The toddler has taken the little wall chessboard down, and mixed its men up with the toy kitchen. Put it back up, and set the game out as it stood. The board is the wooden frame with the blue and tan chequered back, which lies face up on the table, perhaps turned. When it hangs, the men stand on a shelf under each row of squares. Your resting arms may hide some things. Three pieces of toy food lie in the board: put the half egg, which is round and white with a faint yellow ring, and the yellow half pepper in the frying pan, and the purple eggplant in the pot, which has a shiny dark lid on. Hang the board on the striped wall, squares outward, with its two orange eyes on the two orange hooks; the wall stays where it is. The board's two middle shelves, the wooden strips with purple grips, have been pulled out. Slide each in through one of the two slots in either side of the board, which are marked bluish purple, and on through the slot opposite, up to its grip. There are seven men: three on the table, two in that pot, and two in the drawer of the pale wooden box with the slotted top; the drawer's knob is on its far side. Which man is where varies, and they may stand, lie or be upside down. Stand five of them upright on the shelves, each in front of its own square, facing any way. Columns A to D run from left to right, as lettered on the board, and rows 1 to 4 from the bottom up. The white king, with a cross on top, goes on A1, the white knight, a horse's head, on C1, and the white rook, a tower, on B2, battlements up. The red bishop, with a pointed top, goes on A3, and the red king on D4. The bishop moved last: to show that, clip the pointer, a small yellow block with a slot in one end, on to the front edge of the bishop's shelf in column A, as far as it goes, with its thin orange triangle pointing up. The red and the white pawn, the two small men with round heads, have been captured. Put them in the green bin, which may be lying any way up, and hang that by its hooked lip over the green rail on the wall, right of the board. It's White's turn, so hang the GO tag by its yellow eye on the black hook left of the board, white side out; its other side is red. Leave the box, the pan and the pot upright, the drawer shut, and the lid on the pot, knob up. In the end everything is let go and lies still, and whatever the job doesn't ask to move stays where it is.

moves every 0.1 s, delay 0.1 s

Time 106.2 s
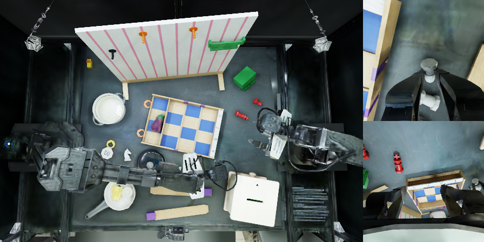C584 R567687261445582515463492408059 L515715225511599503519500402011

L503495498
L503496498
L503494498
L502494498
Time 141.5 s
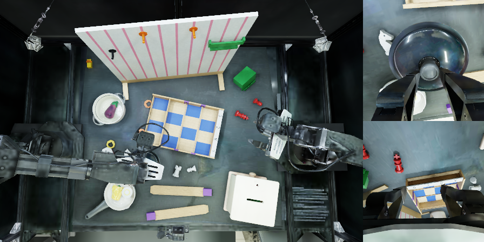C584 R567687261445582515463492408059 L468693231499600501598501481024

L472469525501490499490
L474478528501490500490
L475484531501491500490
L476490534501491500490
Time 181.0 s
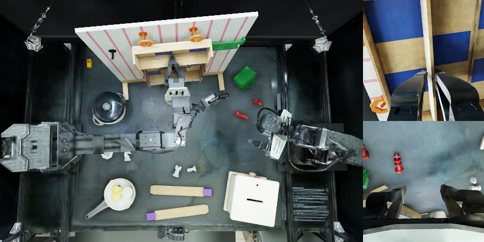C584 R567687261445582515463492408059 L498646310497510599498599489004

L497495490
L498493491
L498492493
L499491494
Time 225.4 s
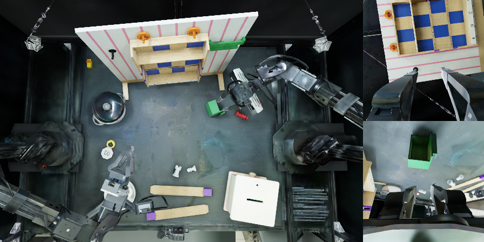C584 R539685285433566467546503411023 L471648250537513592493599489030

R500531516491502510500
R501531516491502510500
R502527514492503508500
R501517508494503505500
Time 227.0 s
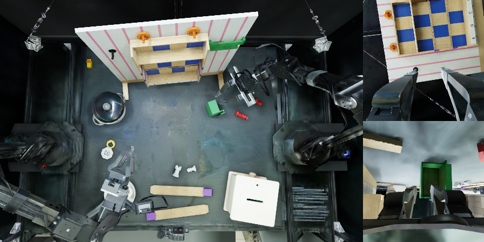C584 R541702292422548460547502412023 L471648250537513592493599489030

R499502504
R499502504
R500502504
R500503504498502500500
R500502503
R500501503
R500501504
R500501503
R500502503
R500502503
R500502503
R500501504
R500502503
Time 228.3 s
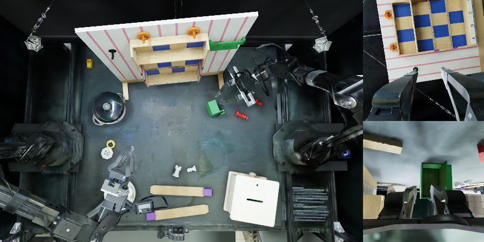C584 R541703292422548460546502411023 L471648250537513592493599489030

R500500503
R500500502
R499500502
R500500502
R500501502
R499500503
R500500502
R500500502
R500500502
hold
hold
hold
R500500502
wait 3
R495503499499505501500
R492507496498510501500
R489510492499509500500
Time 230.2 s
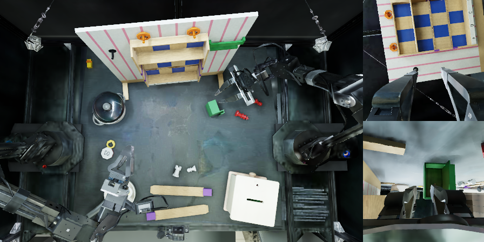C584 R540703294418546466539501408023 L471648250537513592493599489030

R488510489499505499500
R489510489
R493507491
R495506492
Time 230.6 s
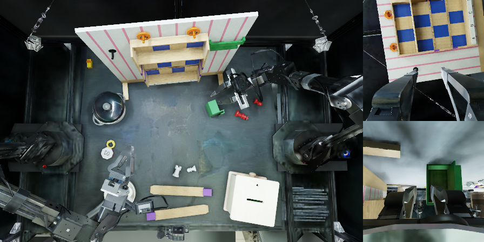C584 R536706292417546470534500406023 L471648250537513592493599489030

R495506492
R494507491
R493506491
R492506492
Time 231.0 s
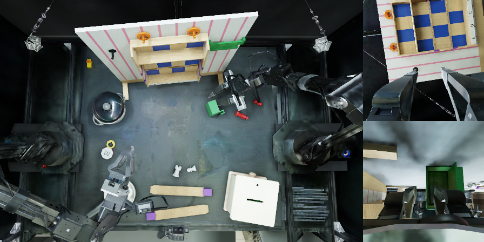C584 R534707291417546470534500406023 L471648250537513592493599489030

R495505493
R497503495
R499501496
R499501497
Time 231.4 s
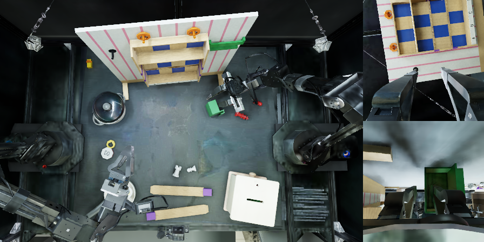C584 R533708290417546470534499406023 L471648250537513592493599489030

R499501497
R499501497
R499501497
R498501496
R499501496
R499500496
R499501496
R499500496
R499500496
R499501496
R499500496
R498501496
R498501494
R499501494501499500478
R499501495501499500478
R500501494500499500490
R500501494
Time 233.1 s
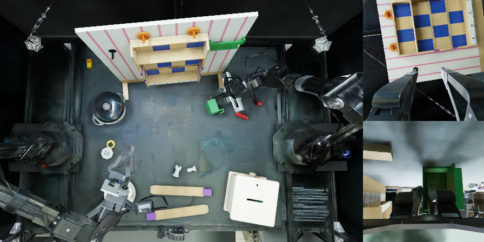C584 R532708291416546470533500406002 L471648250537513592493599489030

R500502494
R501502494
R501501494
R501502494
R501502494
R501502494
R501502494
R501501494
R500501494
R500500495
R500501495
R500501495
R500501496
R500501496
R501501496
R500501496
R500501496
R500501495
R500501496
R501487496
R501474496
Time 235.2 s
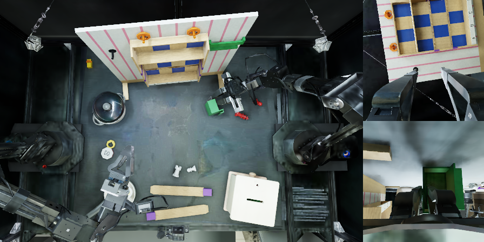C584 R532708290417546470534499406003 L471648250537513592493599489030

R499464495504497497498
R498462493506496495498
R496473493511494490498
R494484493514493488498
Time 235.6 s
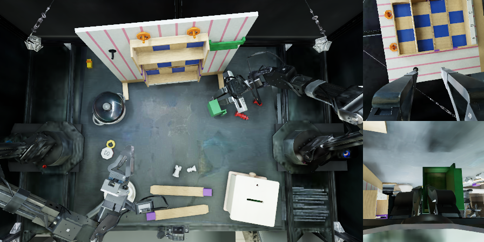C584 R533698287421553469537500407003 L471648250537513592493599489030

R493491495516492486498
R493493496517492485498
R492493498517492485498
R492493499517492486498
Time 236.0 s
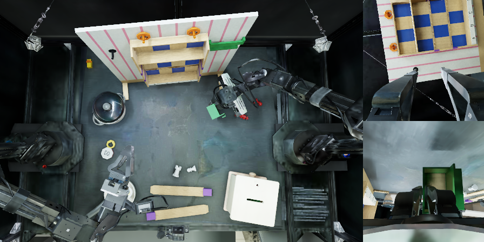C584 R532698284437573472546506411002 L471648250537513592493599489030

R492494500517491486498
R492494501518491486498
R491494502518492487498
R491494502517492487498
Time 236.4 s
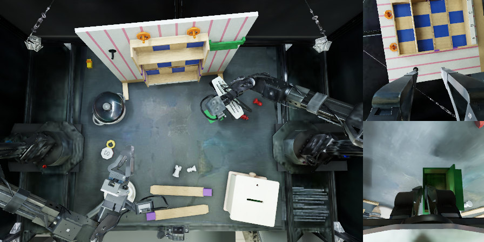C584 R531699282456588480556510418002 L471648250537513592493599489030

R491495503517492487498
R491496503517492486498
R491500504516492485498
R491501505516491485498
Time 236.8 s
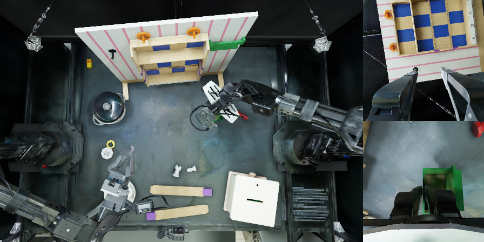C584 R529699282475597494566512426002 L471648250537513592493599489030

R490501506516492486498
R490501505516492486498
R490502505515492486498
R489502505515492486498
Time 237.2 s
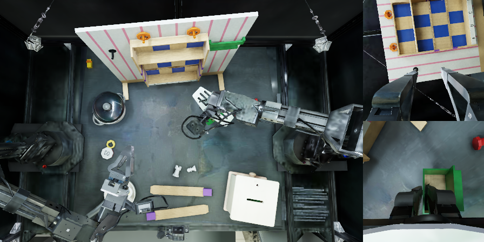C584 R528701283495599509575510434002 L471648250537513592493599489030

R490503507515492486498
R490502507515492486498
R490502507514493488498
R490502507512494490498
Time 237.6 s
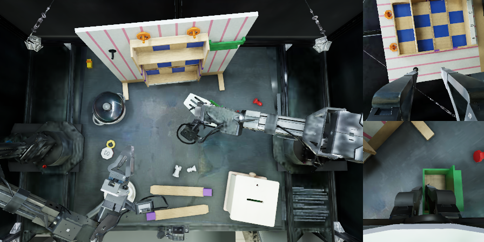C584 R527704284512596525582505443002 L471648250537513592493599489030

R491501507511494491498
R491500507510495492498
R491501506510495493498
R491500505508496496498
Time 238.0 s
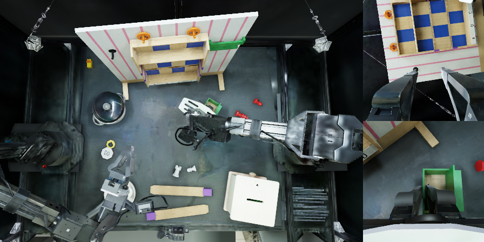C584 R526707286523590537585500448002 L471648250537513592493599489030

R492497504505497499498
R493495503502499501498
R493494502
R493495502
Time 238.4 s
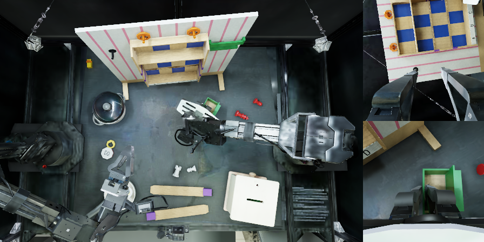C584 R526707286525588540586499449002 L471648250537513592493599489030

R494495502
R494495502501499503498
R494495502501499503498
R494495502501499503498
R494494502
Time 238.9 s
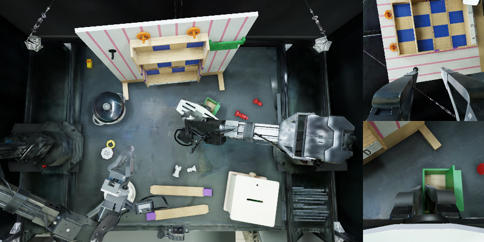C584 R525707286524589540586499449003 L471648250537513592493599489030

R495494502
R495494502
R495495501
R495495502
R495495502
R495494502
R495500502
R495505501
R495508501
R496505501
R497505501
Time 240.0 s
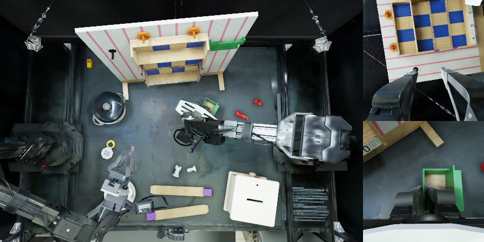C584 R525710286523589539586500449003 L471648250537513592493599489030

R497505500
R498506501
R497506501
R497505501
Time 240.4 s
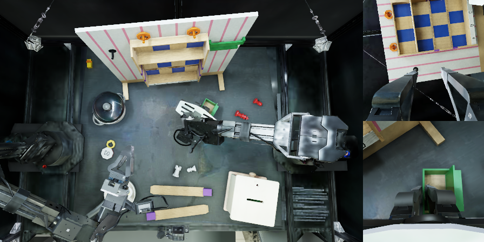C584 R525712286523589540586500449003 L471648250537513592493599489030

R497502501
R497499500
R498498501
R497498501
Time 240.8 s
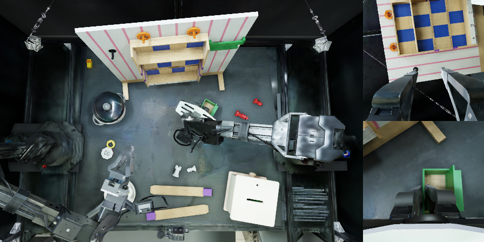C584 R525713287523589540586500449003 L471648250537513592493599489030

R498498501
R497498501
R497497501
R497497501
R497497501
R497497501
R497498501
R498498500
R498498500
R498498500501499501520
R498498500501499501520
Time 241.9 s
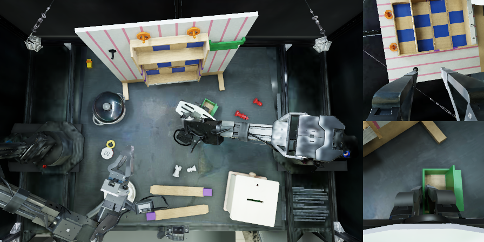C584 R524713287523589540586500450007 L471648250537513592493599489030

R498498500501499501515
R498498500
R498498499
R498498500
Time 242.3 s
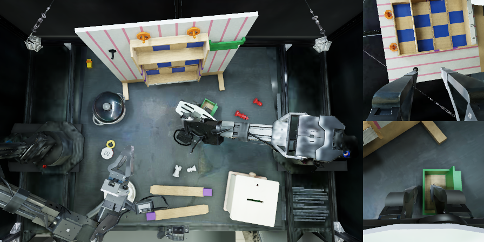C584 R524713286523588541587501450021 L471648250537513592493599489030

R498498499
R499498500
R499498500
R498498500
R498498500
R499497500
R498498500
R498498500
R498498500
R498498500
R498498500
hold
R498498500
R499498500
R499498501
R499498501
hold
R499498500
R497484497
R497471494
R493462492500504502500
R491459492500507503500
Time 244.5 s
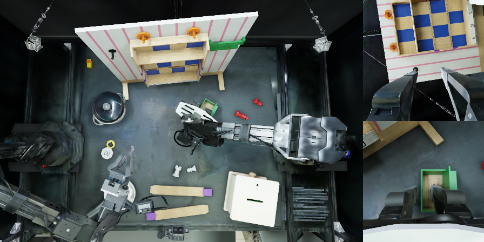C584 R524708285525588541586500449021 L471648250537513592493599489030

R491471495500514504500
R492482497500519505500
R493490499499521505500
R495496500498522503500
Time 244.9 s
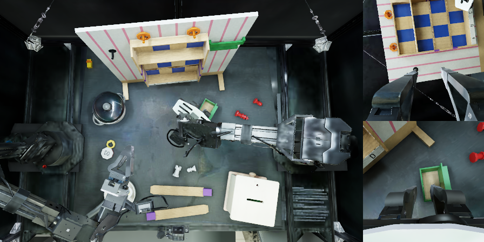C584 R522701282529589536574503433021 L471648250537513592493599489030

R496498502499524502500
R496499502499524502500
R496499502499524503500
R495499502498523503500
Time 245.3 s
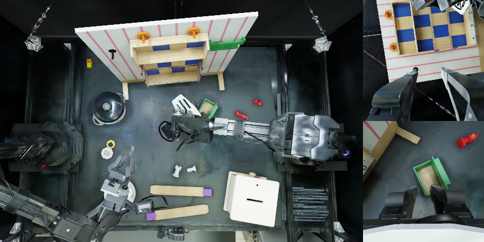C584 R521701281536590526552504415021 L471648250537513592493599489030

R495499502498523503500
R495498502499523503500
R495498502499524503500
R495498501499523503500
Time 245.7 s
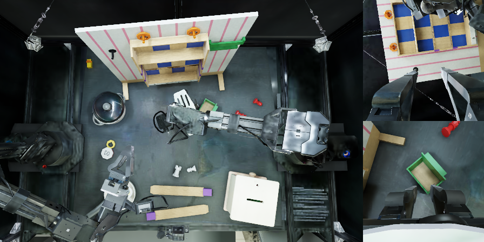C584 R520701281539591515526504404021 L471648250537513592493599489030

R495498502498523503500
R495497502498523504500
R495497503499524504500
R495497503499524503500
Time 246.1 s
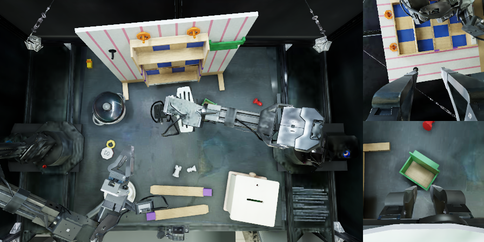C584 R519701280539592503498504400021 L471648250537513592493599489030

R495498502498523503500
R494497502498523504500
R494497502499523504500
R494497503499523504500
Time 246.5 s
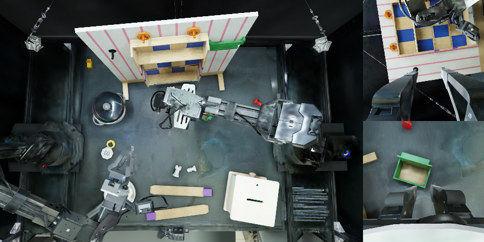C584 R518701279536593491470502405021 L471648250537513592493599489030

R494497503499521503500
R494497503499518504500
R496497504499511503500
R497497504500505502500
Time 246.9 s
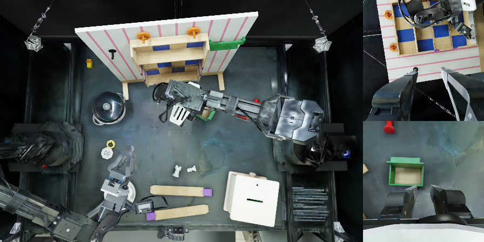C584 R517702279531593483451501413021 L471648250537513592493599489030

R498497503
R498497503
R498497504
R498497503
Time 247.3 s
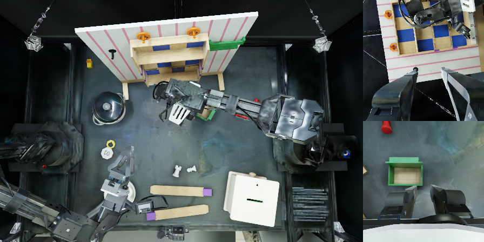C584 R517702279531594483450501413021 L471648250537513592493599489030

R498497504
R498497503
R498497504
R498497504
R498497504
R498497504
R499497503
R499497503
R498498502
R499498501
R499498500
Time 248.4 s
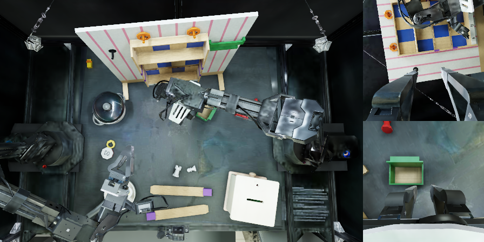C584 R517701280530594483449501414021 L471648250537513592493599489030

R499498501
R499498501
R499498501
R499498501
R499498501
R499498501
R499498501
R499498501
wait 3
R510505494
R519510490500501501500
R517508490
R513510491
R512514492
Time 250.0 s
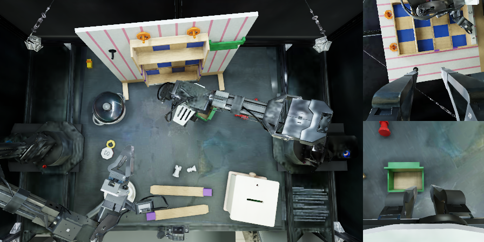C584 R521705278529594482448500414022 L471648250537513592493599489030

R509511493
R507511493
R506511494
R507512494
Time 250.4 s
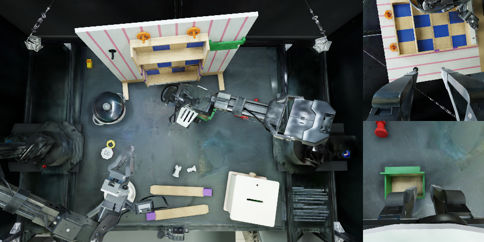C584 R524709277529594482448500415022 L471648250537513592493599489030

R505507494
R505507494
R505508494
R505508493
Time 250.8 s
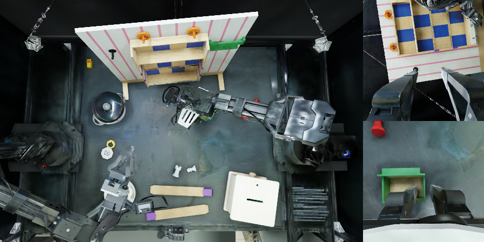C584 R524712276528594483448500415022 L471648250537513592493599489030

R506509493
R505510493
R505508494
R505506494
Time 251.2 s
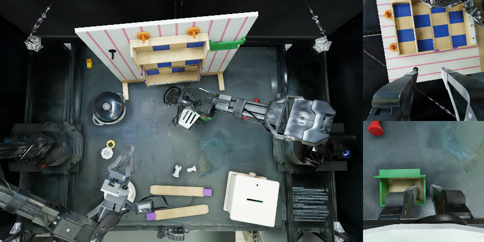C584 R525714276528594483447500415022 L471648250537513592493599489030

R504504494
R504503494
R504503494
R503504494
R504503495
R504503495
R503504494
R504503495
R504503494
R504503494
R503504494
R503504494
R505505492
R507506491
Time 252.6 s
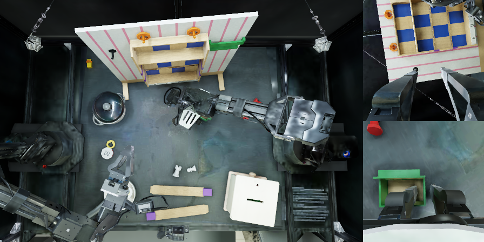C584 R525714276528594483447500415022 L471648250537513592493599489030

R506506491
R504503493
R503502494
R504501495
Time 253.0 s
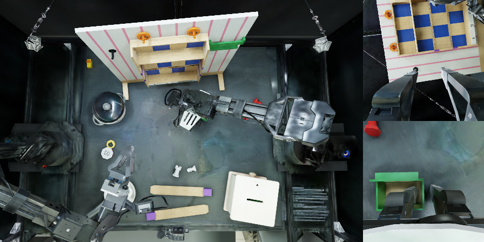C584 R526715275528594482448500415022 L471648250537513592493599489030

R504502495
R504501494
R503501495
R503501495
R502501496
R502500497
R502500497
R502500497
R502500497
R501500498
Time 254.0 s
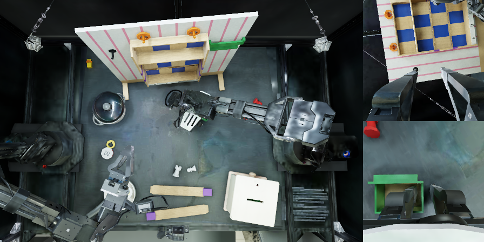C584 R527716274529594482448500415022 L471648250537513592493599489030

hold
R501499498
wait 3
R501499498
R500499498
hold
hold
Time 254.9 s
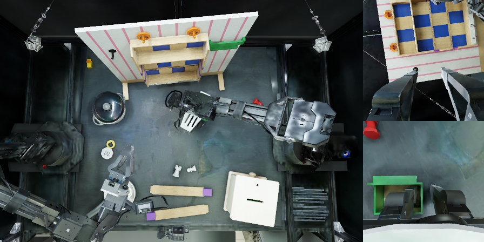C584 R527716273529594482449500414022 L471648250537513592493599489030

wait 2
R499500501
R499501502
R500501502500500499479
R499501502500500500479
R499501503500500500490
R499501502
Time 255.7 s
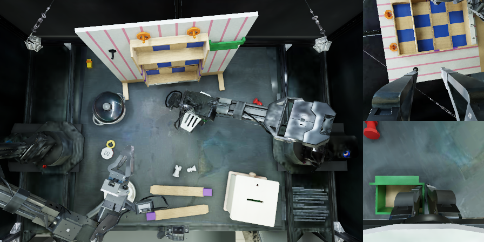C584 R527716273530594482449500414003 L471648250537513592493599489030

R499501502
R498501503
R499501503
R498501503
R499501503
R498501502
R499501503
R499501503
R499501503
R499501503
R498501502
R498501502
R498501502
R498501503
R499501503
R499488502
R499474502
R501460504500497501498
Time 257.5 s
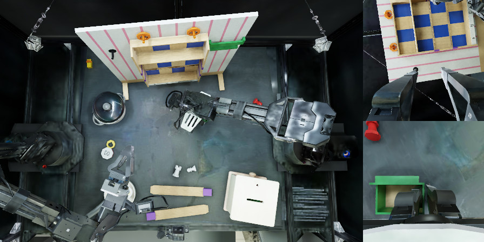C584 R527713273531593482449500414003 L471648250537513592493599489030

R503453505500494501498
R508456507500487501498
R512461509500482502498
R513465511500479502498
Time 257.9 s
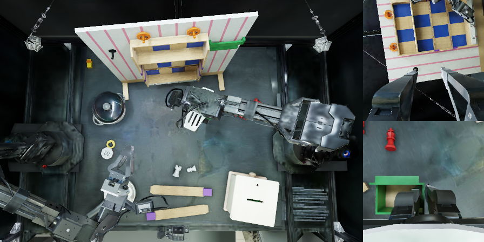C584 R530698274532594485461499408003 L471648250537513592493599489030

R514468511500478502498
R515471512500478501498
R515472512500478500498
R514473512500479500498
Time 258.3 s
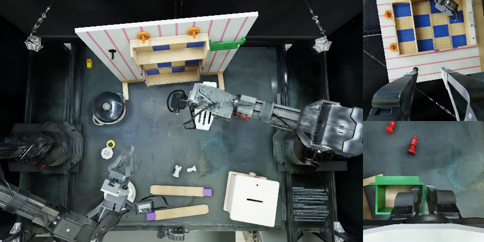C584 R535687278532595494488498401003 L471648250537513592493599489030

R514474512500479500498
R513475512500479500498
R513476513500479500498
R512477514500479500498
